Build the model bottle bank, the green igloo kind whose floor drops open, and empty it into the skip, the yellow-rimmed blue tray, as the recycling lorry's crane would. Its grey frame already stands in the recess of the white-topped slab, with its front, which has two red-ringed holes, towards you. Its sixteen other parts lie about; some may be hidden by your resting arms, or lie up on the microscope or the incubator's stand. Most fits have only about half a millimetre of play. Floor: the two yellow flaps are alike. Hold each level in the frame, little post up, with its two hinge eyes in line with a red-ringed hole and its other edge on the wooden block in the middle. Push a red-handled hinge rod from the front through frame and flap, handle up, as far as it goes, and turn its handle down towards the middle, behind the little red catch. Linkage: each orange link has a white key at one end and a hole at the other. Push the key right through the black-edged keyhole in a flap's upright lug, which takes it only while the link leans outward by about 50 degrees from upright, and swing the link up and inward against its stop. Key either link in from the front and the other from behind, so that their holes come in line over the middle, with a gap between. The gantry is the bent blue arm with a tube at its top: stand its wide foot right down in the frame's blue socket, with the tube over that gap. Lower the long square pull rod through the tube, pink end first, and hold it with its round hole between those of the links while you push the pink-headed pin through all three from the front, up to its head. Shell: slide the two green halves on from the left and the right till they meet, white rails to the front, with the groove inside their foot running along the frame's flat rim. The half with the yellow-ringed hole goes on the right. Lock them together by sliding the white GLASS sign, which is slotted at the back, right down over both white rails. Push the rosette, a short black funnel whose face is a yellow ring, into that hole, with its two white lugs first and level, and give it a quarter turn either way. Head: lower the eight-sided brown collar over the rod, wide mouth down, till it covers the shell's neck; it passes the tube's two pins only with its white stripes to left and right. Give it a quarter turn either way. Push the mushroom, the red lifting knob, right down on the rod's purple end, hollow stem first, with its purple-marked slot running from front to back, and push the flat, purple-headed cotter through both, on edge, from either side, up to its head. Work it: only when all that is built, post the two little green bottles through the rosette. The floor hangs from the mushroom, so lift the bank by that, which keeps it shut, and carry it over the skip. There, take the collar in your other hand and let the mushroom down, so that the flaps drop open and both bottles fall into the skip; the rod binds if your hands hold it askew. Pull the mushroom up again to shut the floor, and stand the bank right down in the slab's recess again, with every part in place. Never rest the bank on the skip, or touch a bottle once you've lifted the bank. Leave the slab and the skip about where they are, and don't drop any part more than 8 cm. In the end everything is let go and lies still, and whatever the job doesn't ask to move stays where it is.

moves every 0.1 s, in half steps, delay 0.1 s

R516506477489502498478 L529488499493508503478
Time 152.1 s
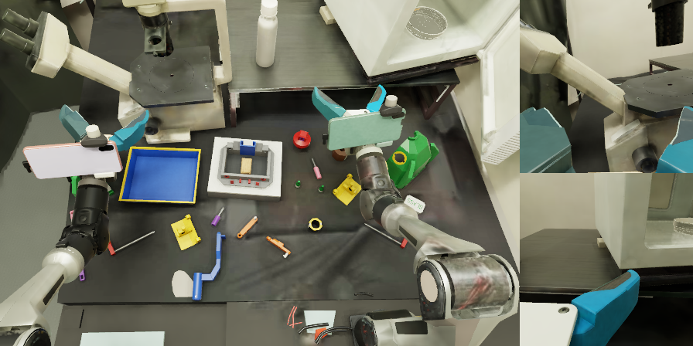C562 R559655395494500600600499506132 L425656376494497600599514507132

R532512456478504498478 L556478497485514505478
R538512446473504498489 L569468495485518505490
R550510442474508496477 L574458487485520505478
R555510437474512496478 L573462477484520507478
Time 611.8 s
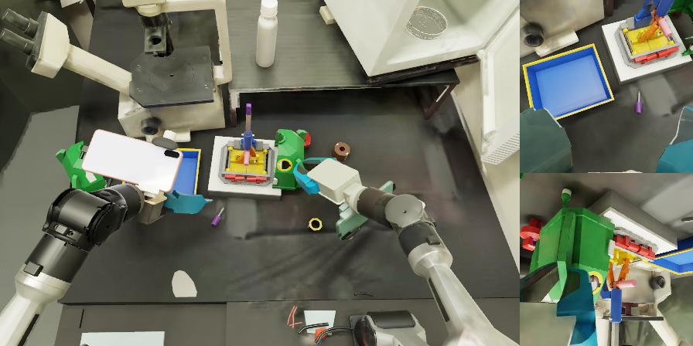C562 R532679353450564558425501434008 L465669334520581555594500466020

R493504500
R493506500
R493506500
R496504500
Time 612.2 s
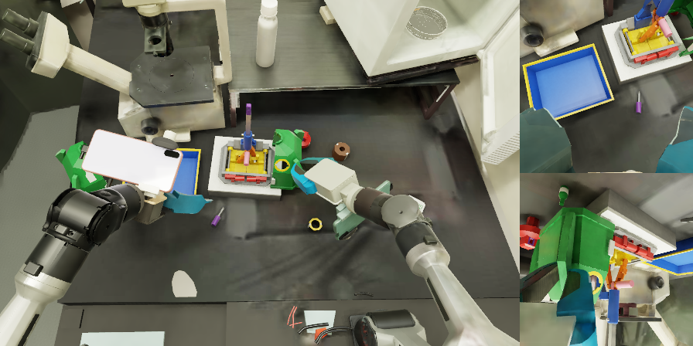C562 R531680353450564558425502434008 L465669334520581555594500466020

hold
hold
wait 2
R496502500
R488502500
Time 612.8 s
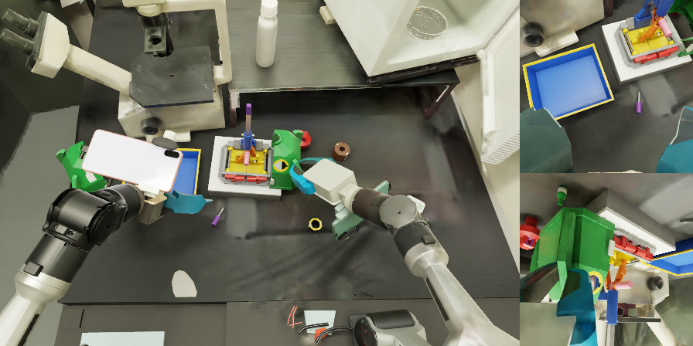C562 R530680353450564558425502434008 L465669334520581555594500466020

R490502501
R490502501
R488502500
R492500502
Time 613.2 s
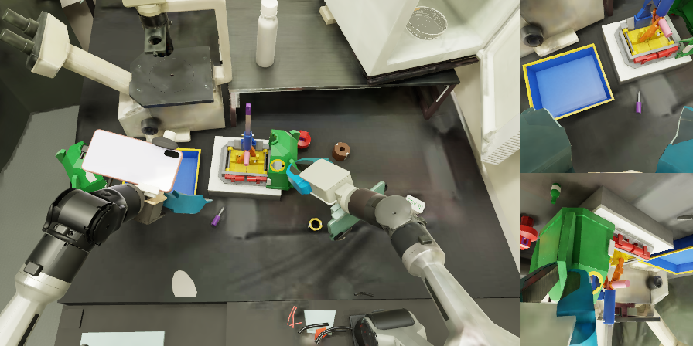C562 R528680353450564558425501434008 L465669334520581555594500466020

R492500502
R489500503
R491498504
R494498501
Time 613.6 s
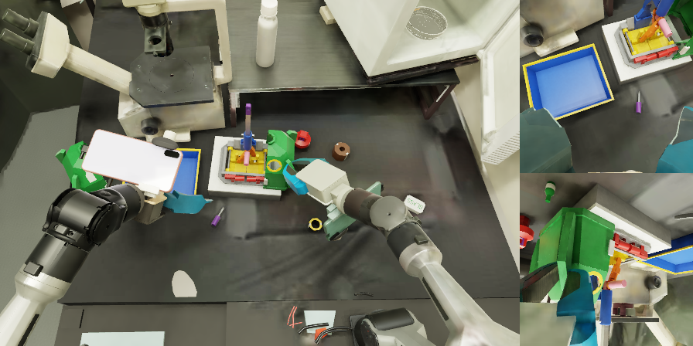C562 R526680353450564558425501434008 L465669334520581555594500466020

hold
hold
hold
R492498502
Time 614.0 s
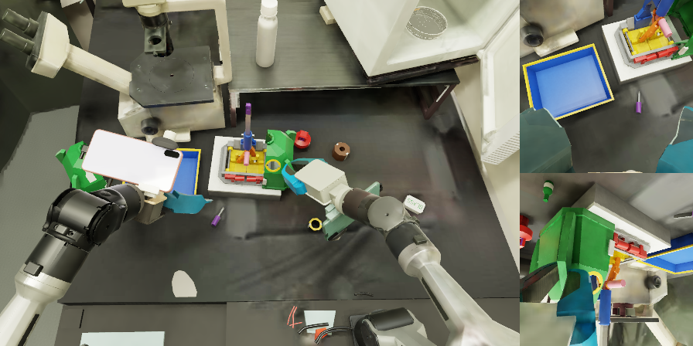C562 R526680353450564558425501434008 L465669334520581555594500466020

R483498504
R479500504
R477500503
R477500503
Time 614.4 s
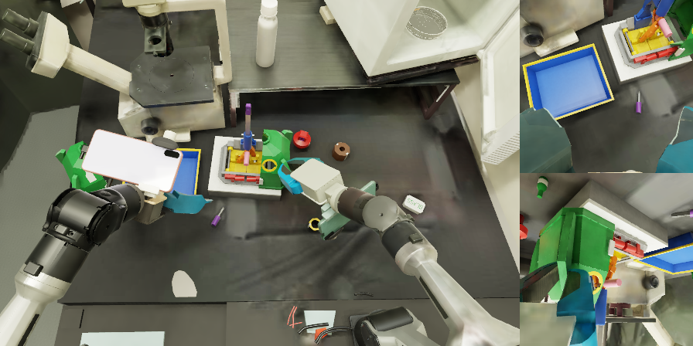C562 R523680353450564558425501434008 L465669334520581555594500466020

R479500504
R479500504
R479500504501498498500
R486500503
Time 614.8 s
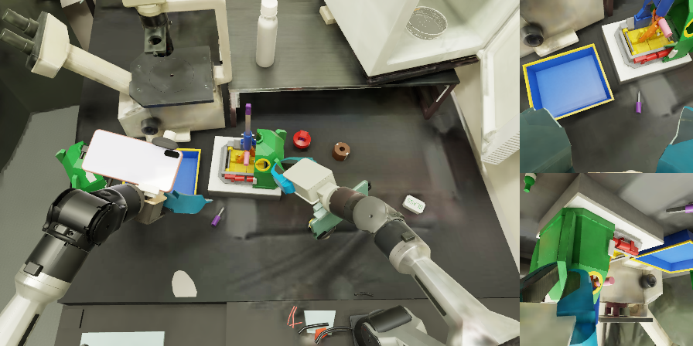C562 R519680353450564558425501434008 L465669334520581555594500466020

R488500504
R489500503
R486500503
R486500503
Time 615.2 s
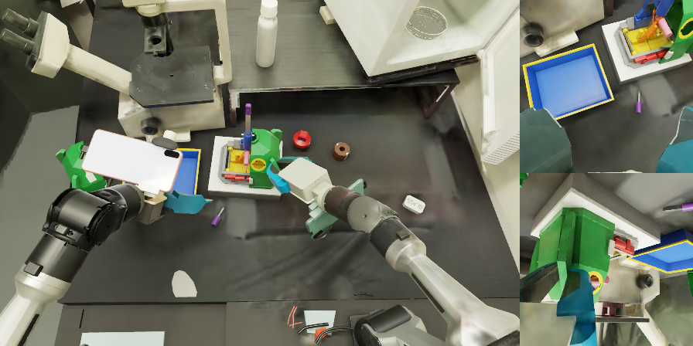C562 R517680353450564558426502433008 L465669334520581555594500466020

R486500503
R486500503
R491500504
R496500502
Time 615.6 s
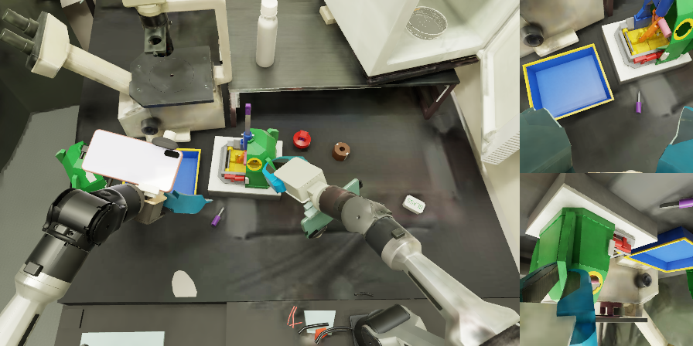C562 R515680353450565558425502433008 L465669334520581555594500466020

hold
hold
hold
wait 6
R499500502502500501517
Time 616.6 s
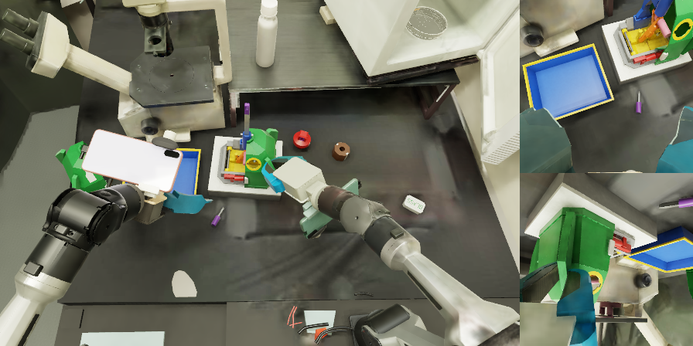C562 R515680353450565558425502433008 L465669334520581555594500466020

R499500502502500501517
R502500501500500500511
R502502497
R500504496
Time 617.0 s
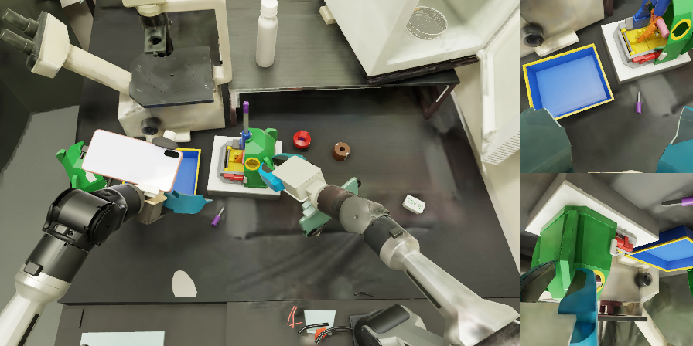C562 R514680354450564559426503433024 L465669334520581555594500466020

R500504496
R500504496
R500504496
R500504496
R500504496
R500504496
R500504496
R500504496
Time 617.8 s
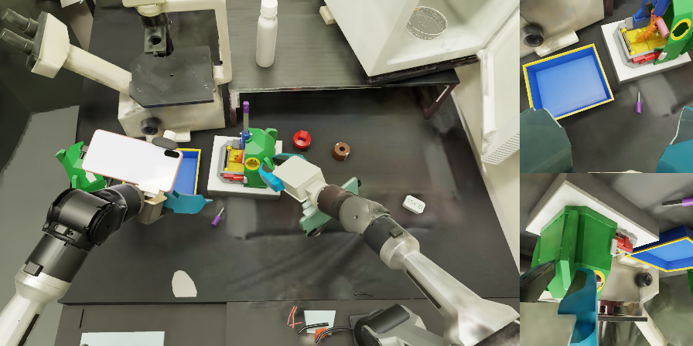C562 R514680354450564559426503433024 L465669334520581555594500466020

R500502496
R499502494
R499502494
R499504494
R500502496
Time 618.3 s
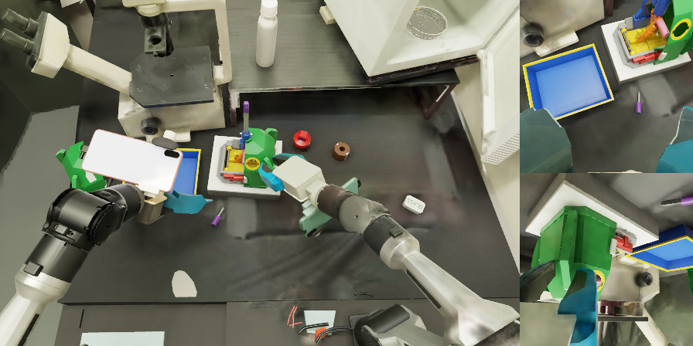C562 R514680354450564558425502434025 L465669334520581555594500466020

R500502496
R500502496
R500502496
R500504496
R500502496
R500502496
R500502496
R500502496
R500502496
R500502496
R499502494
R499502494
R500502496
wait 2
R499502497
R499502497
R502498492
R507494488
R513488482
R516478477
R523470479
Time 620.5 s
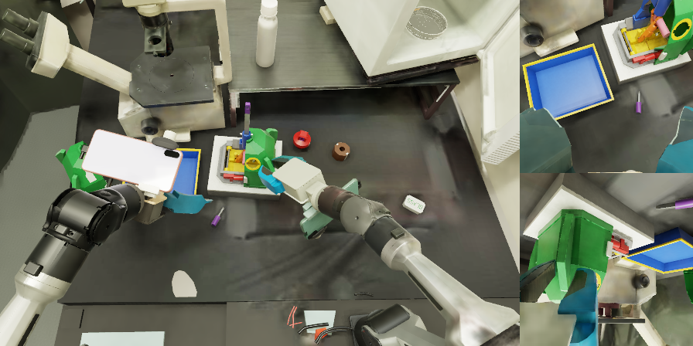C562 R514680352450565557426501433025 L465669334520581555594500466020

R526470481
R520480486
R514486492
R509490496
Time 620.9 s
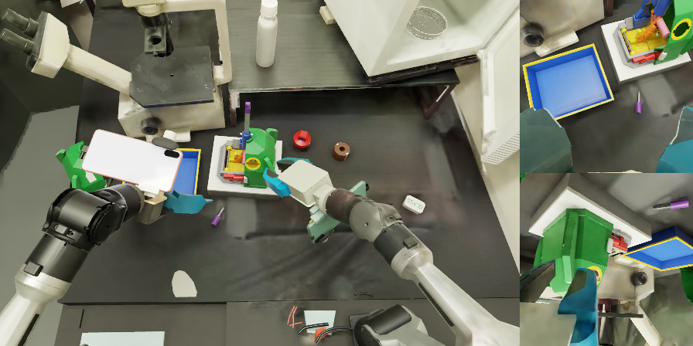C562 R517677349450565556427502432025 L465669334520581555594500466020

R510492499
R509492501
R507492500
R507492500
R507492500
R507492500
R507492500
R507492500
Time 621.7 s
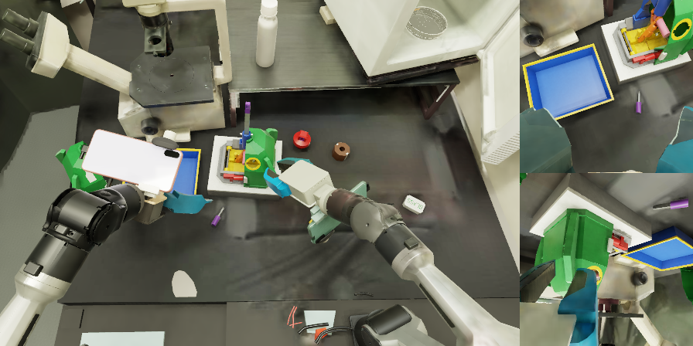C562 R517677349450565556426502432025 L465669334520581555594500466020

R507494500
R504496500
hold
hold
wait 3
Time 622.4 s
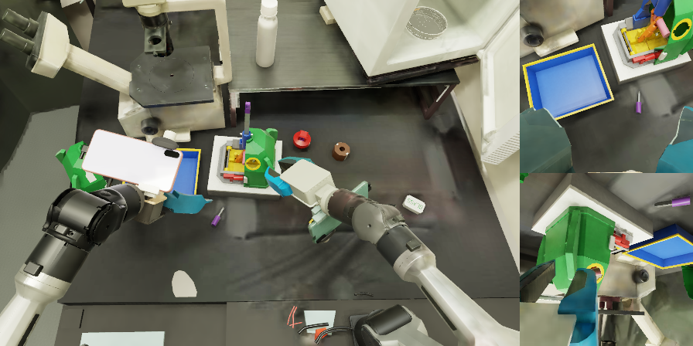C562 R518676349450565557426502433025 L465669334520581555594500466020

hold
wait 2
L501502494496492491500
L504502490493482481500
L504502486487464464500
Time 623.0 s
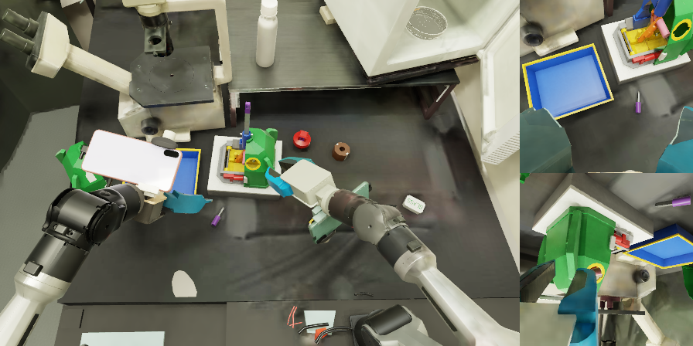C562 R518676349450565558426502433025 L465669334521581554594498467020

L505502480482452453500
L506500478477442441505
L509496475474436435505
L507492476474432432500
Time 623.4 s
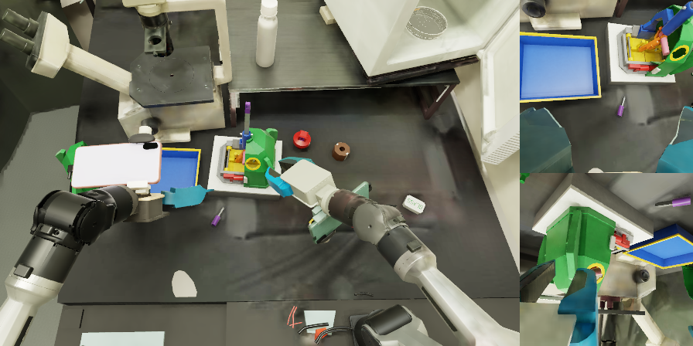C562 R518676349450565558426502433025 L466669332527580553596472495024

L506490478472430431500
L504486482472430431500
L503484483469430432500
L501482487469430432500
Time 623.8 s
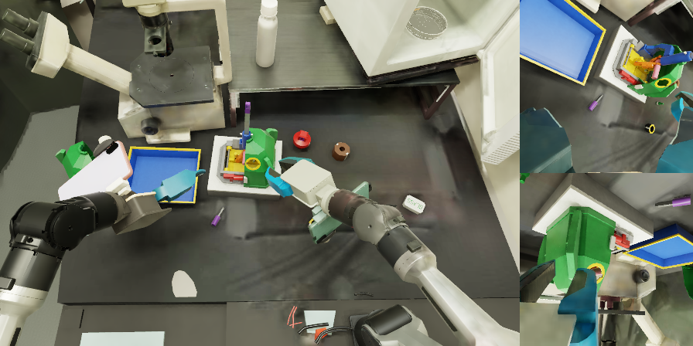C562 R518676349450565558426502433025 L466667330535577554573442536025

L501480487469430429500
L499482486469430429500
L497480486467432428500
L495478490467432428500
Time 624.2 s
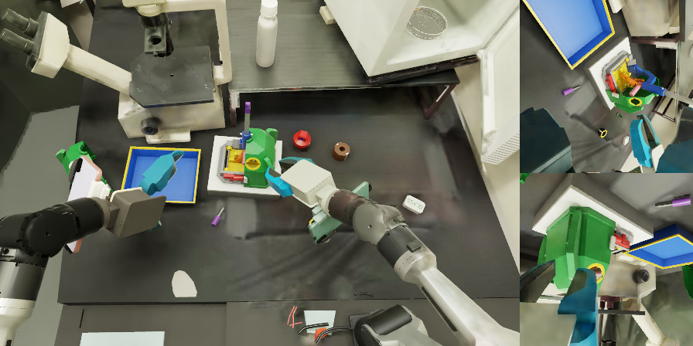C562 R518676349450565558426502433025 L465663330540571557527431567025

L492478490467434428500
L490478489465434427500
L490478489465436427500
L486478492466436425500
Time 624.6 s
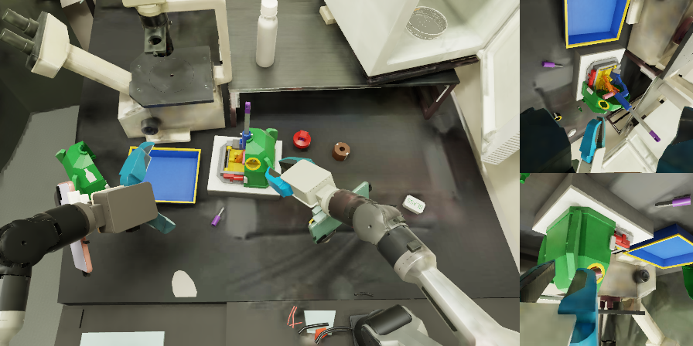C562 R518676349450565558426502433025 L462659331543565563473443578025

L486480492466438425500
L481480493467438423500
L481482493468440422500
L478482494468440422500
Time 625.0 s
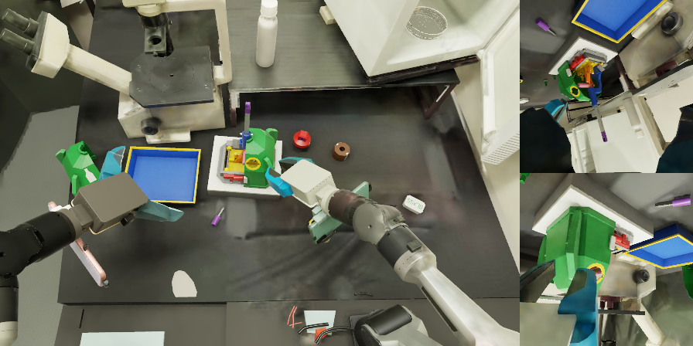C562 R518676349450565558426502433025 L457654332543559568429475566025

L478484494469442420500
L475484494469442420500
L474486493470442418500
L473488495470444418500
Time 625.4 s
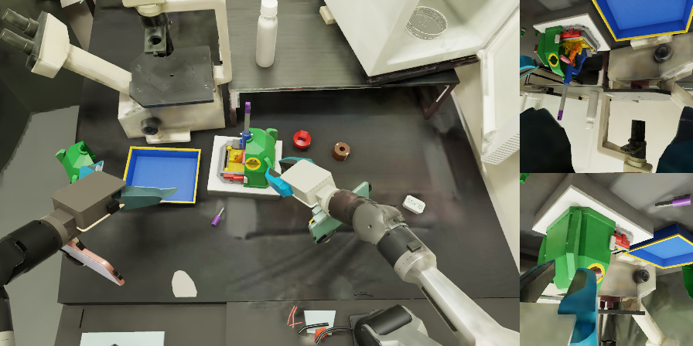C562 R518676349450565558426502433025 L451651332540553575409519536025

L471490494473444418500
L468494495474446416500
L468496495474448416500
L466500493477448415500
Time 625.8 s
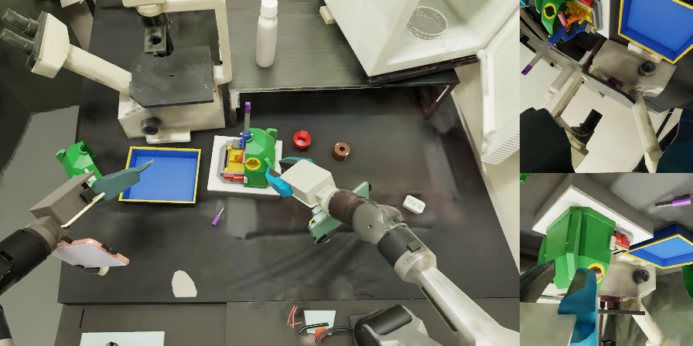C562 R518676349450565558426502433025 L443649333535547581420560500025

L466502493477450415500
L465506495478450414500
L464508497478450414500
L462514498481452413500
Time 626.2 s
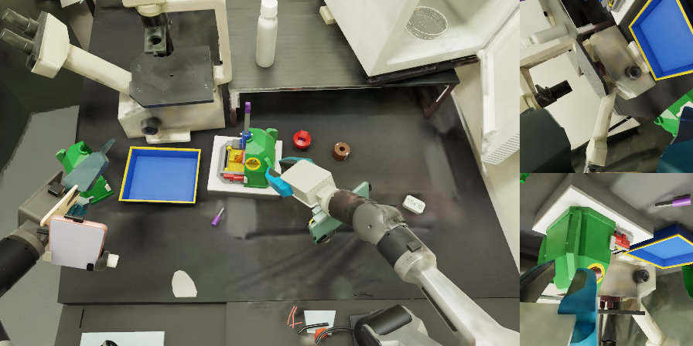C562 R518676349450565558426502433025 L435650333529543585460586470025

L459516498481452413500
L456522499482452411500
L455528501480454410500
L451538503481454409500
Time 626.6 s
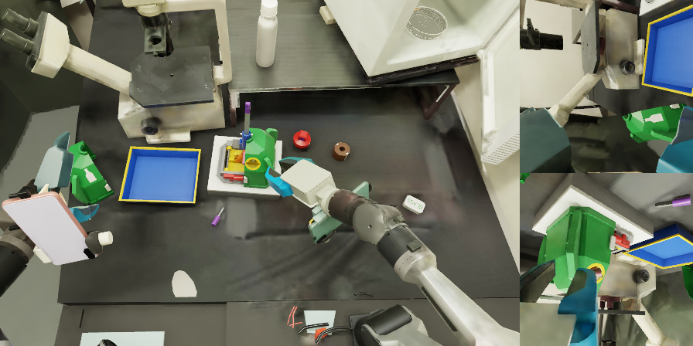C562 R518676349450565558426502433025 L425651333521540589512590457025

L449546506481456409500
L448556508481456409500
L443564512481456409500
L440580517478456409500
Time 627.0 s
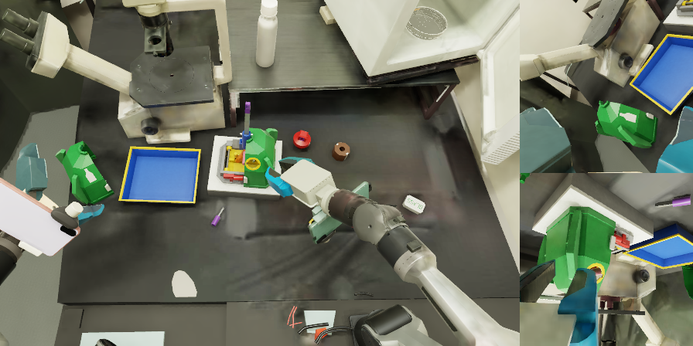C562 R518676349450565558426502433025 L416658335517540590563566458025

L440594522477458408500
L450602523477464420500
L465602523477470430500
L481584516482480449500
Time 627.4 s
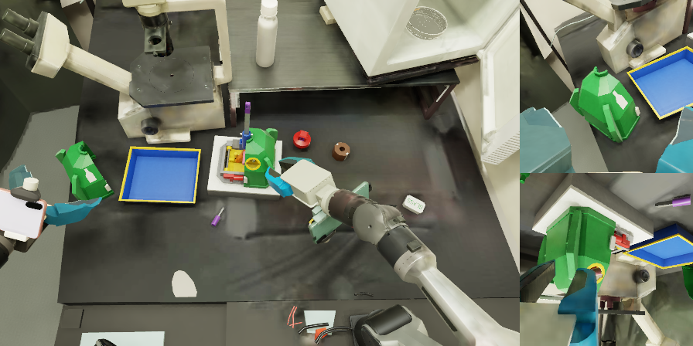C562 R518676349450565558426502433025 L405674338516545588593523471025

L494568513485488463500
L509538508492496479500
L516516505497500486500
L517504503500500493500
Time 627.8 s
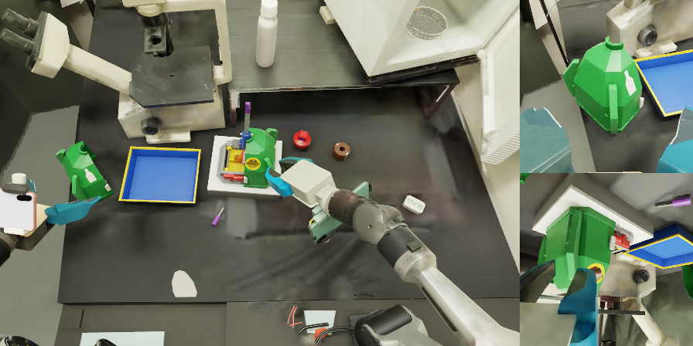C562 R518676349450565558426502433025 L401684340517550585598504479025

L517500503501502494500
L517500503501502494500
L518500502501502494500
L518502502501502494500
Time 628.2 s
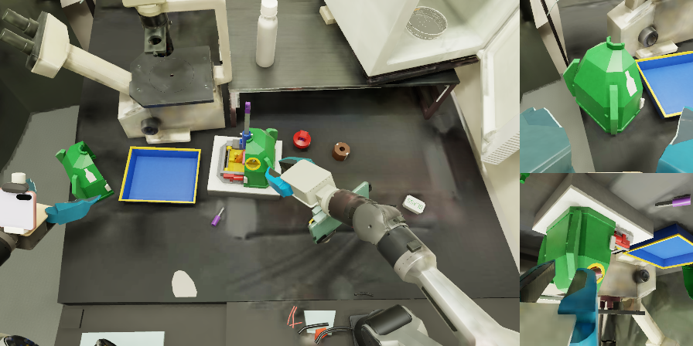C562 R518676349450565558426502433025 L401684340516550585598504479025

L518502502
L519502500
L519504500
L519504500
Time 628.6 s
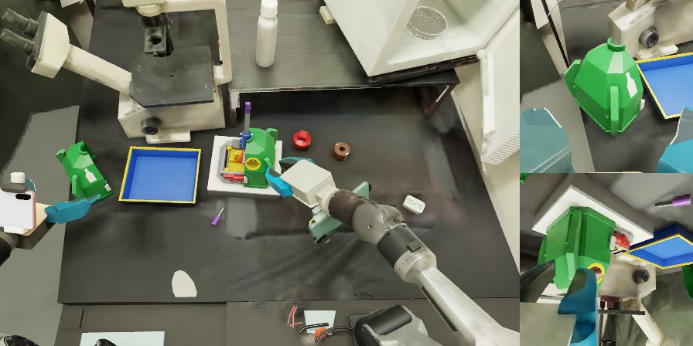C562 R518676349450565558426502433025 L401684340516549586598503480025

L519504500
L519504500
L519504500
L517502499
L512500500
L509498501
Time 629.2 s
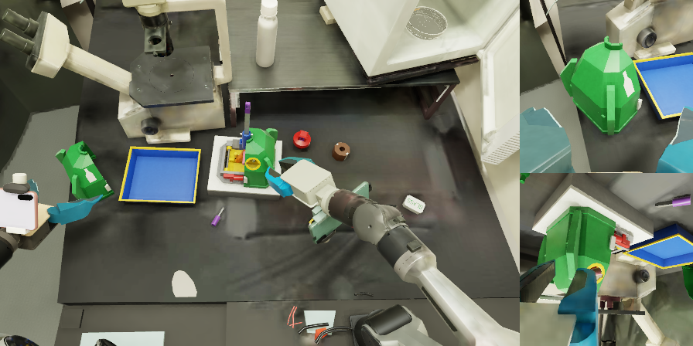C562 R518676349450565558426502433025 L402685340517549585598502479025

L509498501
L507498500
L510508504
L509516508
L509522508
L505522508
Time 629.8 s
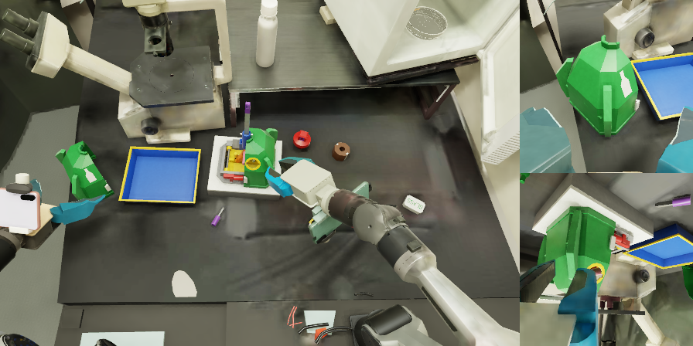C562 R518676349450565558426502433025 L403686341518549585598501479025

L501514506
L501512506
L500514507
L500516507
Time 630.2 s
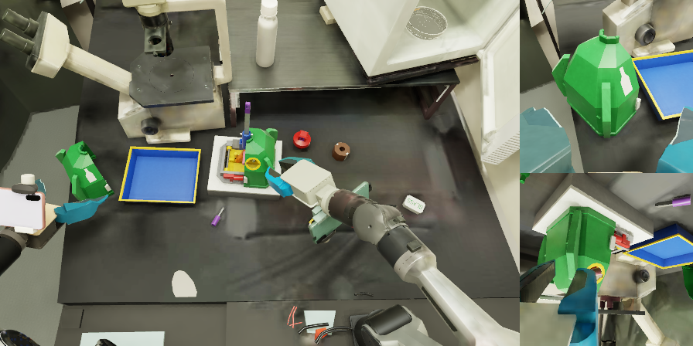C562 R518676349450565558426502433025 L403688342518548586598501478025

L501514506
L502510504
L501506503
hold
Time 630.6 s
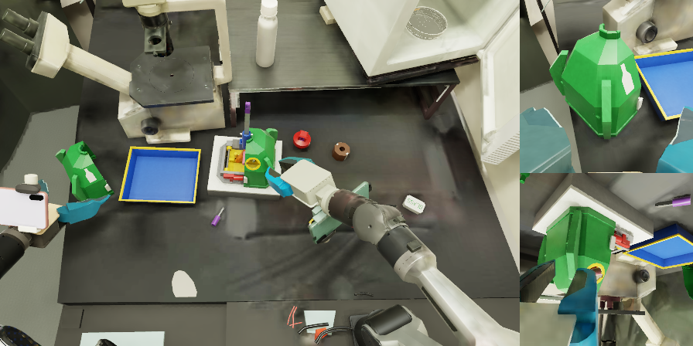C562 R518676349450565558426502433025 L404690343518548586598501479025

hold
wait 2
L501500498498500499494
L501500498498500499494
L500500500499500502488
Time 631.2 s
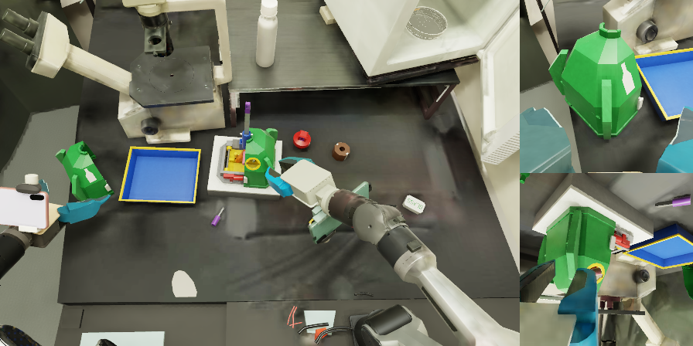C562 R518676349450565558426502433025 L404691343518549585598501479021

L500500500499500502489
L500500500499500502491
L501498498500500500494
L501498498500500500495
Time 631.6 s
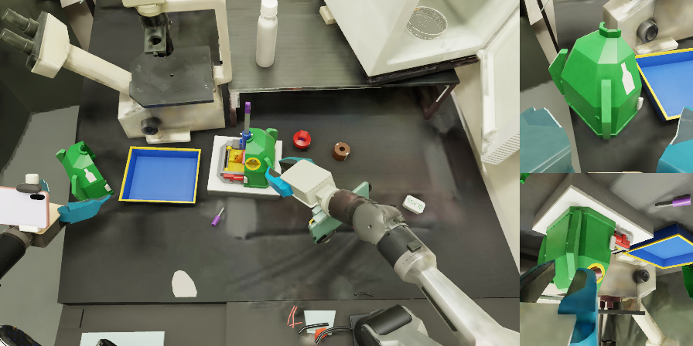C562 R518676349450565558426502433025 L404691343518549585598501479009

L501500498499500502495
L501500498499502502504
hold
hold
hold
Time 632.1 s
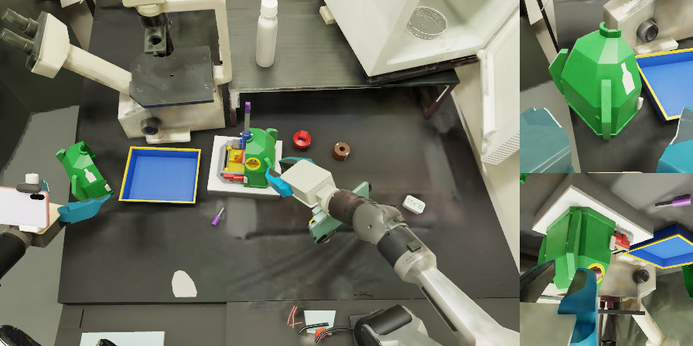C562 R518676349450565558426502433025 L404691343518549585598500479009

L501496498
L501492498
L501482498
L501472498
L505426503507504511500
L509382508515506521500
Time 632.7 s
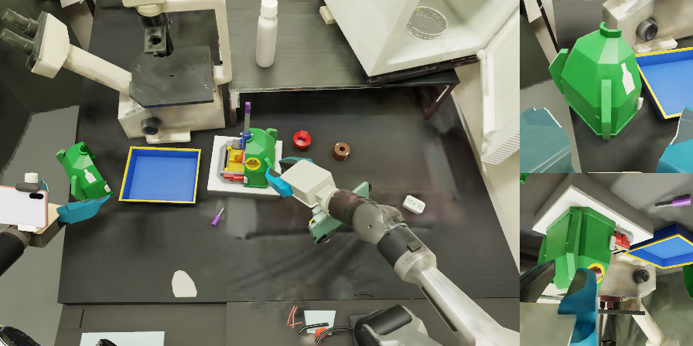C562 R518676349450565558426502433025 L404690343518550584598501478009

L525348506523510528500
L541340502525512527500
L570356489521516523500
L589370482519520519500
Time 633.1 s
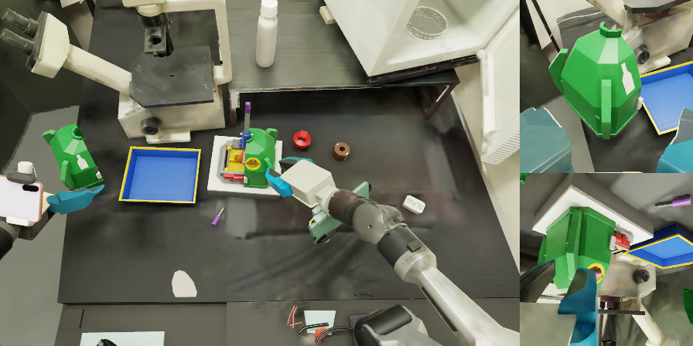C562 R518676349450565558426502433025 L407670343515545588595517475009

L597412480512522507500
L598446483507522500500
L594470485503520495500
L566480489502514497500
